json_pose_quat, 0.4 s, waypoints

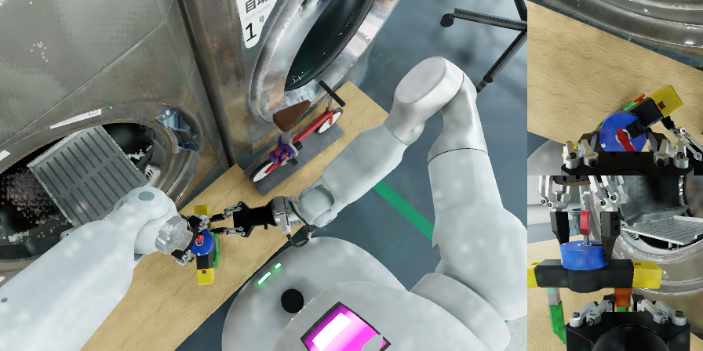R 397 41 343, 52 79 -32, 83 -55 0, 24. L 362 78 411, -6 -6 -100, 40 -91 3, 72. Camera 203 13 1180, 23 -20 -95, -66 -75 0
{"right": {"position": [0.397, 0.041, 0.343], "rotation": [0.278, -0.715, -0.382, -0.515], "gripper": 0.024}, "left": {"position": [0.362, 0.078, 0.411], "rotation": [0.024, 0.978, 0.206, -0.037], "gripper": 0.072}}

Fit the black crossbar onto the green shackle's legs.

{"right": {"position": [0.396, 0.041, 0.343], "rotation": [0.278, -0.716, -0.382, -0.514], "gripper": 0.007}, "left": {"position": [0.364, 0.080, 0.435], "rotation": [0.022, 0.962, 0.268, -0.037], "gripper": 0.036}}
